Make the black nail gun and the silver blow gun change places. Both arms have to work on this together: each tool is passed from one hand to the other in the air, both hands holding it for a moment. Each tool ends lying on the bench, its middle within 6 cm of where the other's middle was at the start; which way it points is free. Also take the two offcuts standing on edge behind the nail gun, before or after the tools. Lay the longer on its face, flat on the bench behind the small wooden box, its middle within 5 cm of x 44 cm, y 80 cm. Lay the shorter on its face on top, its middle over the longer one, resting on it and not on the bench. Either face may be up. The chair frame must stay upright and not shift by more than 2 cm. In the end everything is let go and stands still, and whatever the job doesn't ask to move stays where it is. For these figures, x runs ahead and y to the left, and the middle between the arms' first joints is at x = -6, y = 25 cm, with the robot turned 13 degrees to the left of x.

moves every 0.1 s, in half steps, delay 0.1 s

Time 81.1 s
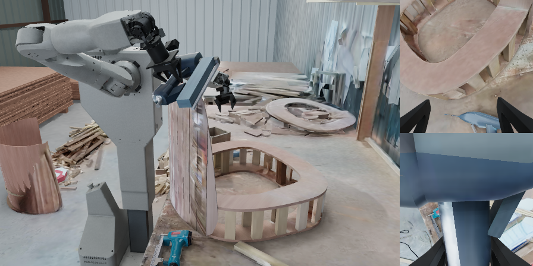C520 R480564542544586525584471454040e357536565 L539645740504564423408531522070e453608852

R495492436497504486490 L498578536523494508500
R500498440497502486490 L498578538523496508500e496520496
R502502439497502488490 L498576534523496508500e497524494
R506506443497502488490 L493582533521494510500
R510508445497502488490 L492582535523494510500
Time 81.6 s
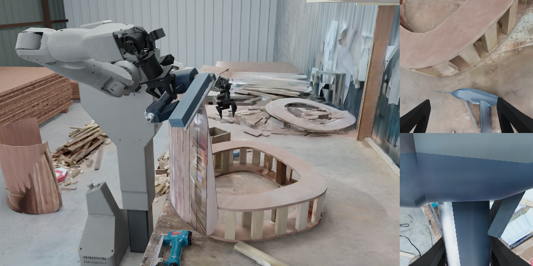C520 R477574529542588524584472454040e357539563 L541659747505575434406527523070e453610851

R513512448497500490490 L496576539523496508500
R515518452497500492490 L498574538523496508500
R517520456497500492490 L498572538521494508500
R522522458497500492490 L498572536521494508500
R524522459497498492490 L496570537523494508500
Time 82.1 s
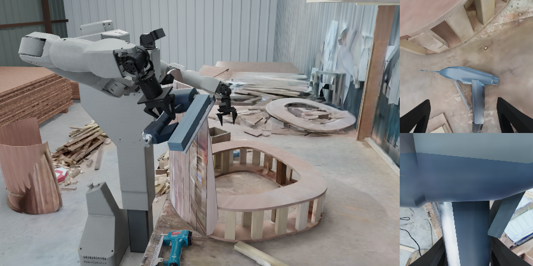C520 R476589519537590523587476456040e361542559 L543672755506584446405522524070e454613850

R523498473499500488490 L493552525517496506500
R524494477499500488490 L492546519513496507500
R524490477497500488490 L494548523513496507500
R525492473497502490490 L495550525515496506500
R522486480499502490490 L490542519511496507500
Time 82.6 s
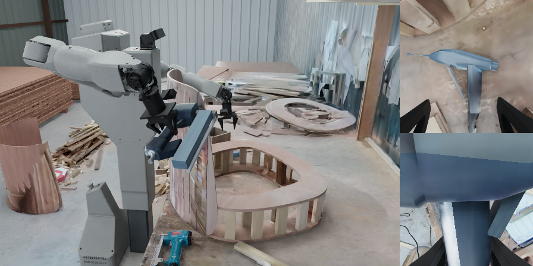C520 R478599514535591524588477458040e366545556 L544681759505589455405518524070e456616848

R521482486499500490490 L489538513509496505500
R519478486497500488490 L489536511509498505500
R518476484497502488490 L489538511509498505500
R518474484497502488490 L489534509507496505500
R521470486499502488490 L489530511507496505500
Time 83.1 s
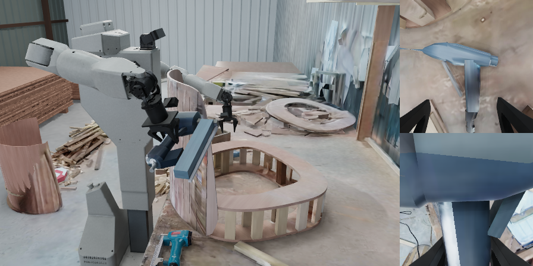C520 R479604513532592524589480459040e368546555 L545685759505590457404517524070e456617847

R521470486499502486490 L489530513507498505500
R521470486499502488490 L489532511507498505500
R519470486497502488490 L487532511507498505500
R519466486497502488490 L487526509507498505500
R519460490499502486490 L487524511507498505500
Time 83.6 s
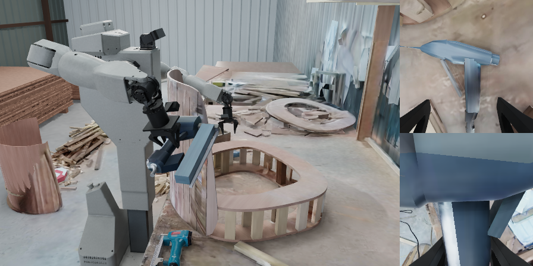C520 R479607511531592524589481460040e369547554 L545687760505591458404516524070e457618847

R519458490499502486490 L487520509504498504500
R517456490499502486490 L487520511504496504500
R517456490499502486490 L487520511507496505500
R517456492499502486490 L485520512507498505500e494510499
R517456492499502486490 L487520509505498506500
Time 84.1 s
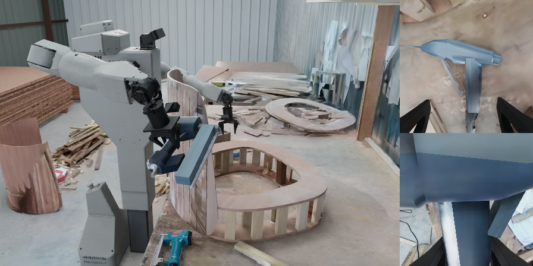C520 R479607511531592524589480460040e370547554 L546688760506591459404517524070e457619846

R517456492499502486490 L483524510505498506500
R517456492499502486490 L483522510505498506500
R517456492499502486490 L483520510505498506500
R517456492499502486490 L485520512505498506500
R513462493497502488490 L485520510505498506500
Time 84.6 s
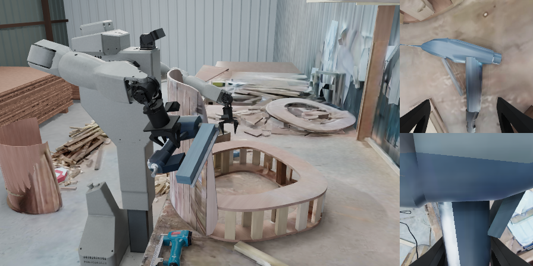C520 R481605511533591524589478460040e370547554 L546687760506591459404517524070e457620846

R507474493497502492490 L485520510505498506500
R502488496 L487520509505498506500
R502494498 L485520512505498506500
R502496500 L485520510505498506500
R502496500 L485520510505498506500
R507520493 L488532521511498509500
R515544486 L489544533515498510500
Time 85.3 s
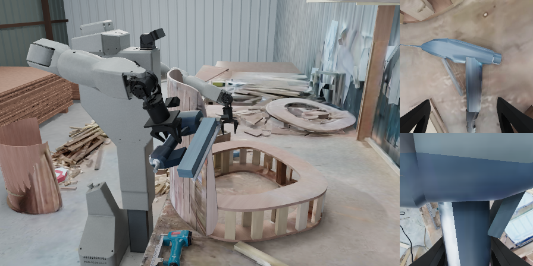C520 R481603510536590523588475460040e370547553 L545688760505591460404516524070e457620846

R518566482500500502490 L492556537519498510500
R520578484 L492556537519496510500
R523578488500498502490 L496556535519496510500
R523574486 L495554533517498510500
R520570484498498502490 L495558529515498510500
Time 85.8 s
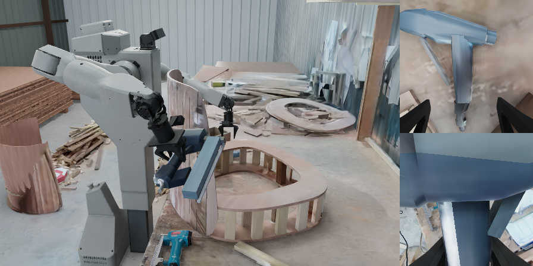C520 R485620506535591522588476460040e375553550 L546699768499596472404507525070e459623844

R520570482 L493558525515498508500
R522572484500498502490 L490562521515498508500
R523574486500496502490 L488562517513498509500
R521576488498496504490 L487560511509498507500
R521576488 L487558507509498505500
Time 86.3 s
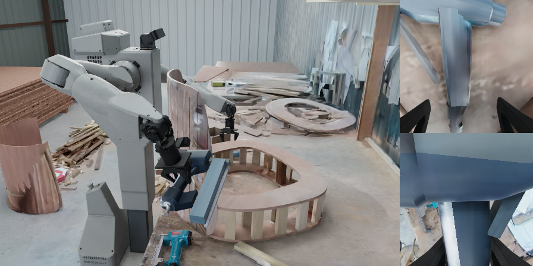C520 R489637501531592521590478462040e383561546 L546710771495598479403501526070e462628840

R521574488498498504490 L485552506507498505500
R521574486 L484548504505498506500
R523572486498496504490 L482542504504498504460
R525570487498496504490 L483540506504498504460
R525572489497496506490 L479534510505498506460
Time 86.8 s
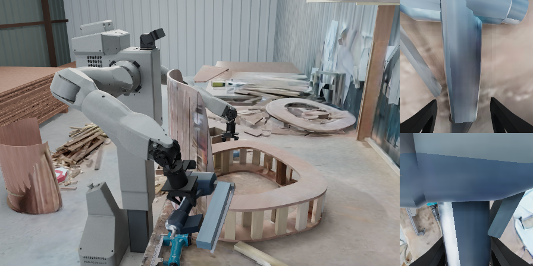C520 R493653497528594520591481464040e391570543 L548716769496598479403502526045e463631838

R525572491497496506490 L481526512507498505465
R523574490497496508490 L481524512507498505470
R523574490497496510490 L481522512507498505470
R523574490497496510490 L481522510504498504470
R525572491497496510490 L481524510504498504490e490512499
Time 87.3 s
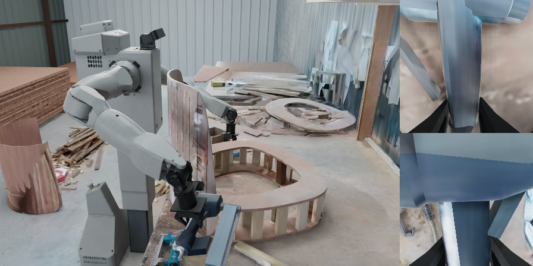C520 R498672492519597516593487467040e402587541 L548716769496598479403501526031e463631837

R527572491495496511490 L481524510507498505490
R527572491495496513490 L475528511507498505490
R522542500499496506490 L479524510505498506490
R523532504498496504490 L479522512505498506490
R520526498497496506490 L479522512507498505490
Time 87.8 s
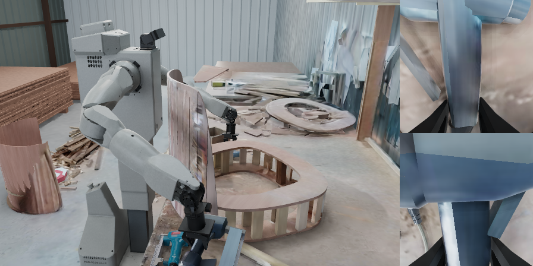C520 R502687490511598514595494469040e411602543 L548716769496598479403502526031e463632837

R517530490495498507490 L479524512507498505490
R514522499 L479524512505498506490
R511518505500496504490 L479522512504498504490
R508516503 L479524512507498505490
R508514499498498504490 L479524512507498505490
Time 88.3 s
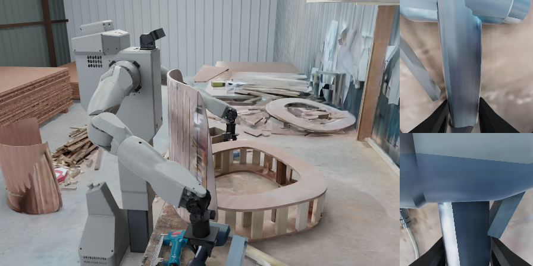C520 R504694488507599512596497471040e417609545 L548716769496598479403502526031e463632837

R506512501 L479522512505498506490
R506510503 L481522512505498506490
R506508503498498502490 L479524512507498505490
R504510502 L479522512507498505490
R504510502496498504490 L479522512507498505490
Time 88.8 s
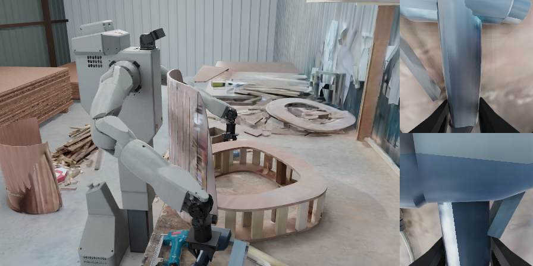C520 R505697488506599511595497470040e420612546 L548716769496598479403502526031e463632837

R504506502 L481522512505498506490
R504500504 L481522512505498506490
R504496504 L481522512507498505490
R502494502 L479522512507498505490
R502494502 L481524512504498504490
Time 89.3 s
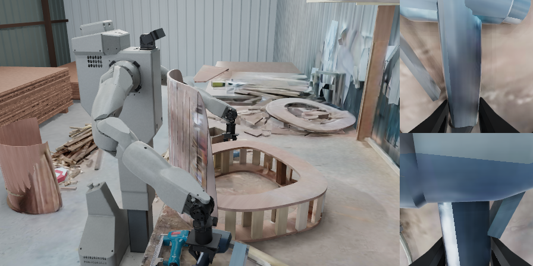C520 R505699488505599510596498471040e421614547 L548716769496598479403502526031e463632837

R502494502 L481522510504498504490
R502494502 L479522512507498505490
R502494504 L479522512507498505490
R500496504 L479522512507498505490
R500496502 L479522512505498506490
R506522497500496502490 L481492512504498504490
R512548495 L479464512507498505490
R512542501 L483472514506498503490
R515534510500496504490 L490464517504496504490
R517526508500494504490 L500444518504494502490
R518528498 L498428520506496501490
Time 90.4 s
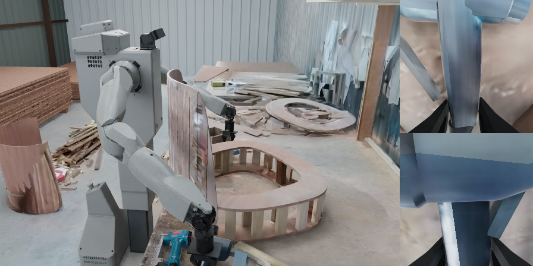C520 R507708486504599510596499472040e428620550 L545709770493598481403498526031e461628840

R510520501 L500452518506496499490
R503514508 L493460529504494500490
R497510510 L486458542504492502490
R495510509498496504490 L483448548506492503490
R487516509499496506490 L483454566508488501490
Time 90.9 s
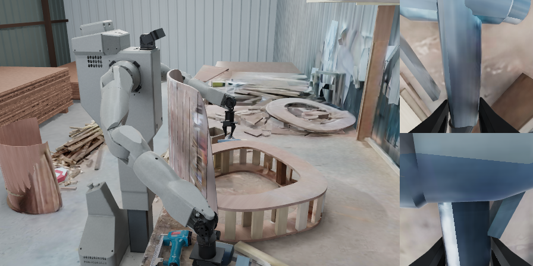C520 R508712486505599510596498472040e431623552 L545694776496598483403500523031e459621845

R483518510499498508490 L479462571504486500490
R487514509499498506490 L477484553504490502490
R487516511499496506490 L472496559504488504490
R483520514501496506490 L464500564502488504490
R480526516501496508490 L453500573500486504490
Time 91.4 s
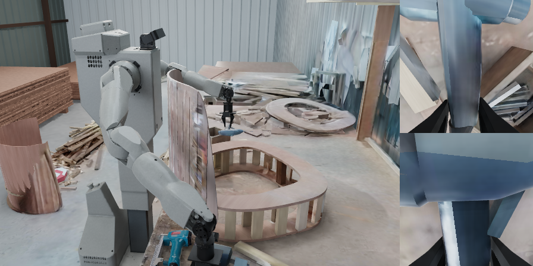C520 R506714487504599510596499472040e430623552 L543686786500598481401503516031e452610851

R476534519499496510490 L457498591502484502490
R476534519499496512526 L457502591502484502490
R476534521499494512526 L455506587502486504490
R478532520499494512524 L453508585500486504490
R480530520499494512506 L450510584501486506490
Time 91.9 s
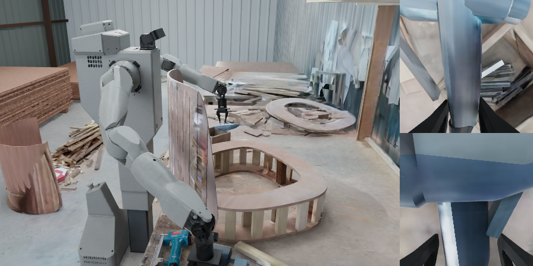C520 R507714487506599510596497472064e429623552 L537683804504597478400506506031e440596858

R476530519499496512500 L449512586503486506490
R476522517499496512500 L451514586503486506490
R474514517499494512500 L451514586502486504490
R474510517499494512500 L453512585502486504490
R469486515499496512500 L454512583503488506490
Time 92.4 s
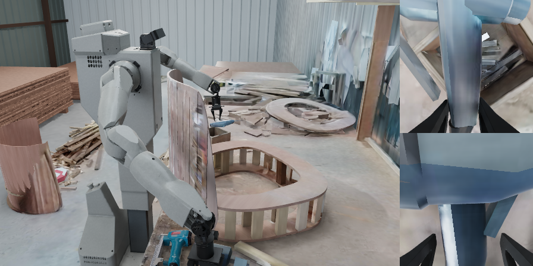C520 R507712487507599510596496472064e427620550 L528684820506597476400506497031e432584860

R466466518499496514500 L456512579503490506490
R467474513499496512500 L466512558503492506490e490460499
R465472510499496512500 L467512552503492506490e492464499
R461468514499496514500 L463516554503492506490
R464460522499494514500 L452522561503492510490
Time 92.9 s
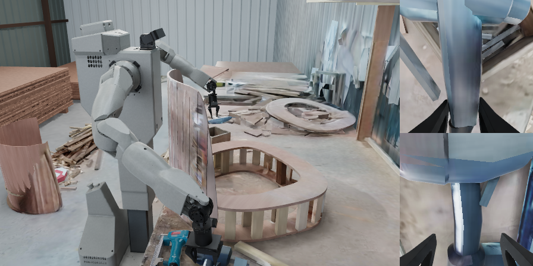C520 R505697488506599510596497472064e420612546 L524684832509596474401507492031e428575861

R467486515499496512500 L466516544505494508490
R467492510497496512500 L469516553505492506490
R465492512499496514500 L465516566502492504490
R468486521501496514500 L454522579503490506490
R472504517499496512500 L451528590507488507490
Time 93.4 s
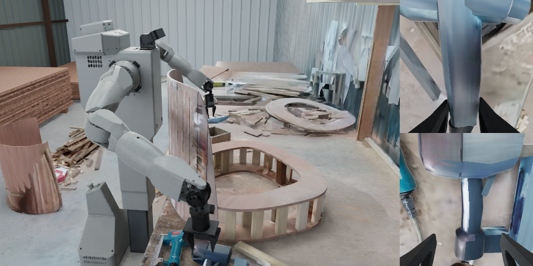C520 R503686489506599510596497473064e414605544 L518687843508596474401505488031e426572860

R473520513499496512500 L454532583505490508490
R473534515499496514500 L456534575503490508490
R476538517499496514500 L457542571505490508490
R478538518501496512500 L457550569507490507490
R478538516501498512500 L455552567507492507490
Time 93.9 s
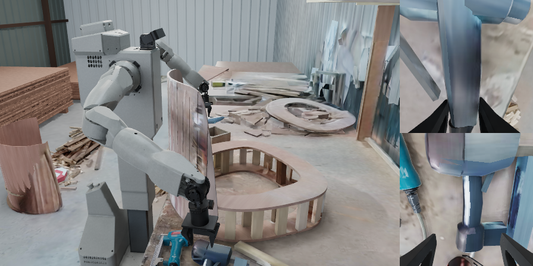C520 R503683488507599509596496472064e413602543 L511694860508597477402504481031e425571860

R478538516499498514500 L456560559507492509490
R478538518499496514500 L457566555507492509490
R480536518501496512500 L459568553507492509490
R478536518501496512500 L460572542505494510490
R478536516499496512500 L464572538507494507490
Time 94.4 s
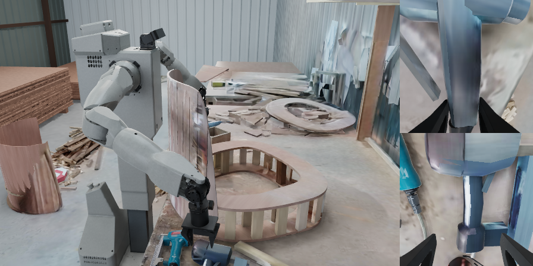C520 R503683488506599509596497472064e413603543 L506706870507597479403502476031e427577861

R478536516499496512500 L470562525505496506490
R478536516501496514500 L475548513503498508490
R478536518501496512500 L479536508503500506530
R478536516499496512500 L479530510505500506530
R478534516499496512500 L477522514505498506526
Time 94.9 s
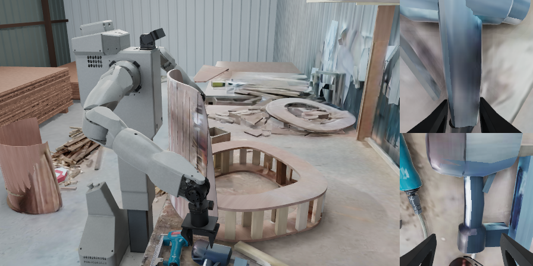C520 R502683488506599510596497472064e413603543 L505717873507598479403502474043e429585861

R478536516501496514500 L477516512505498508507
R478536516501496514500 L479512510505498508500
R478536516499496512500 L477510510505500508500
R478536516499496512500 L475498515505500506500
R478534516499496512500 L476484517505498506500
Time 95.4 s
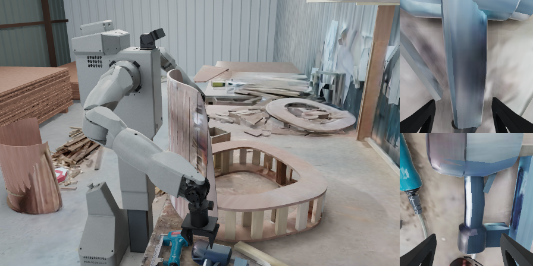C520 R502683488506599510596497472064e413603543 L505718873507598480403502474060e429585861

R478534516501496512500 L474460523505498508500
R478534516501496512500 L475438529505498508500
R476536517499496514500 L477448529505498506500
R478536516499496514500 L477448529505498506500
R478536516501496512500 L476448525505498506500
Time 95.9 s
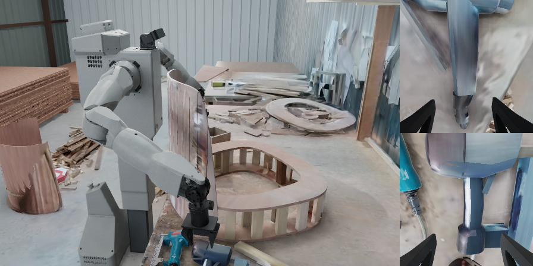C520 R503683488506599510596497472064e413603543 L503707877507598481403501474060e427577861

R478534516501496512500 L480448518503498506500e496446496
R477534514499496512500 L480456520505498506500e500452496
R478536516499496512500 L474476521505498508500
R478536516499496512500 L458490524505498510500
R478536516501496514500 L470490517503498508500
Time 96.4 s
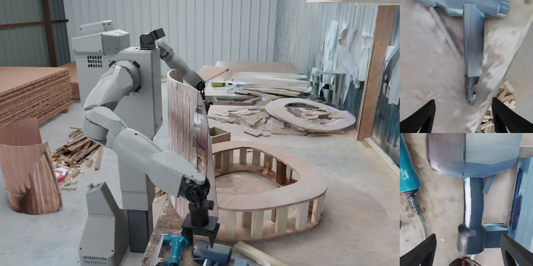C520 R503684489506599510596497472064e413603543 L505694879509598481403504474060e425567860

R476534517501496514500 L475488513503498508500
R477534514499498512500 L477488514505498508500
R479534514499498512500 L478488516505498508500
R480534516499496512500 L477492514503498506500
R480534516501496512500 L477494514503498506500
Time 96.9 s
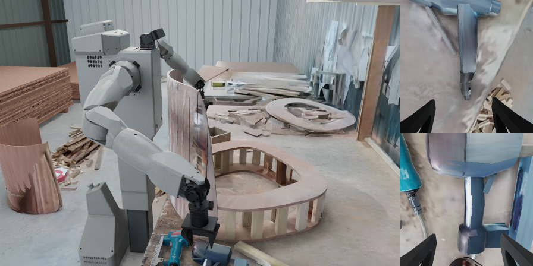C520 R502684488506599510596497472064e413603543 L504691879507598480403502474060e424565860

R478532516501496512500 L477494512505498506500
R480534516499496512500 L477496512505498508500
R480534516499496512500 L479500512503498508500
R478534516501496512500 L479506512503498508500
R478534516501496512500 L479508512505498506500
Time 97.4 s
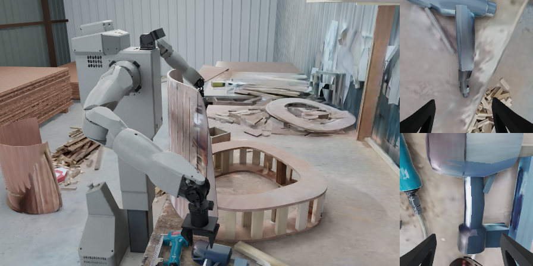C520 R502684488506599510596497472064e413603543 L503689879507598480403501475060e424563859

R478534516499496512500 L479506510505498506500
R478536516499496512500 L479506512503498508500
R478536516499496514500 L479506514503498508500
R478534516501496514500 L479508512505498506500
R480534516501496512500 L481508510505498506500
R480534516499498512500 L479508510505498506500
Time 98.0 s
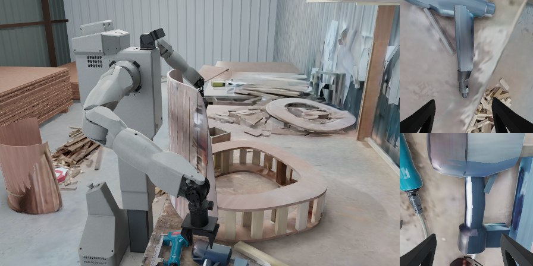C520 R502684488505599509596497472064e413603543 L503689879506598480403501475060e424563859

R480534516499496512500 L479508512503498508500
R480534516501496512500 L479508512503498508500
R480534516501496512500 L479508512505498506500
R480532516499496512500 L481506512505498506500
R480534516499496512500 L479506512505498508500
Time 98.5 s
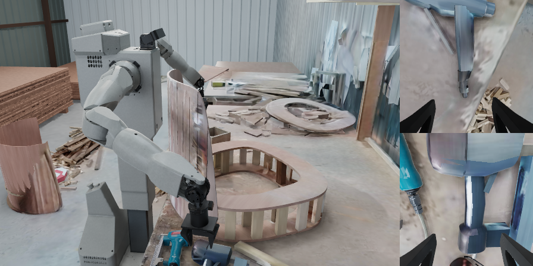C520 R502684488505599509596497472064e413603543 L503689879507598480403501475060e424563859

R480534516501496512500 L477508512505496508500
R480534516501496512500 L481508510503498506500
R480532516501496512500 L479508512503498506500
R480534516499496512500 L479508512505498506500
R480534516499496512500 L479506510505498506500
R478534516501496512500 L479508510505498508500
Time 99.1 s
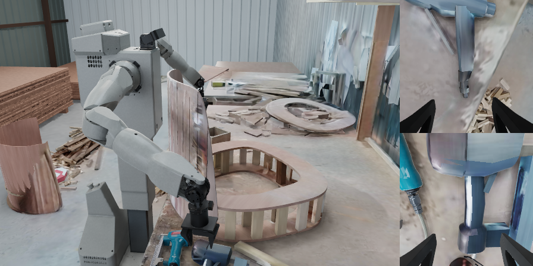C520 R502684488506599510596497472064e413603543 L503689879507598480403502475060e424563859

R478534516501496512500 L479506514505498508500
R480534516499496512500 L479508514503496508500
R480534516499496512500 L479508512503496506500
R480534516501498512500 L479508510505498506500
R480534516501496512500 L479506510505498506500
R480534516499496512500 L479508512505498508500
R480534516499496512500 L479508514505498508500
R478534516501496512500 L479508514505498508500
R478534516501496512500 L479508512503498506500
R477534514499496512500 L479506512505498506500
R478534516499496512500 L479508510505498506500
R478536516499496512500 L479508512505498508500
R478536516501496514500 L479506512505498508500
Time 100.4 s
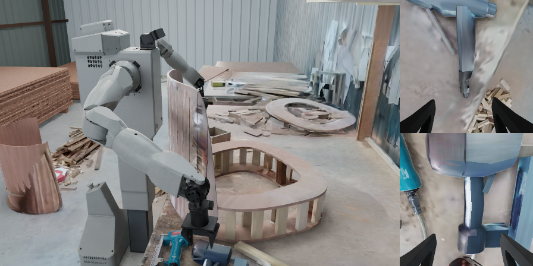C520 R502684488506599510596497472064e413603543 L503689879507598480403502475060e424563859

R478534516501496514500 L477508512505498508500
R480534516499498512500 L479508512505498506500
R480534516499496512500 L479508514503498506500
R478534516499496512500 L479508512503498508500
R480534516501496512500 L479508512505498508500
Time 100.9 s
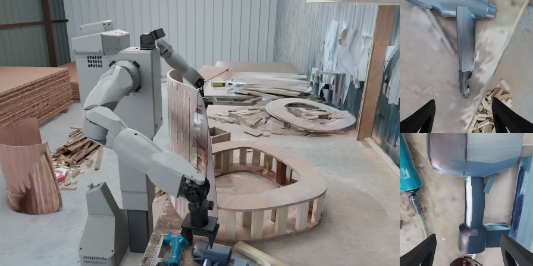C520 R502684488506599510596497472064e413603543 L503689879507598480403502475060e424563859

done
